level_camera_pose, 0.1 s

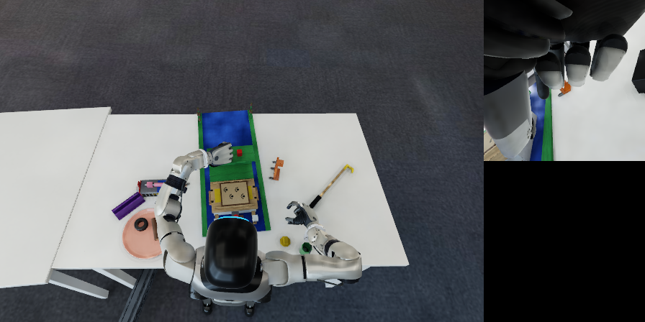R 190 1024 393, -70 70 14, -20 -1 -98, 34, tips -13 -74 125, -14 -121 125, -1 -83 78, 13 -85 73, 29 -88 66. L -57 936 593, -5 86 51, 99 -1 12, 17, tips 22 76 132, 19 105 130, 19 80 82, 32 83 74, 44 86 63. Camera 1119, 2 86 51, 100 -2 0
R548756348430570514480499402034t500500500i500500500m500500500r500500500l500500500 L486734398495586551599499512017t500500500i500500500m500500500r500500500l500500500

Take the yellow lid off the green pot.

R548756348430570514480500402039 L485735402495585552599499511000
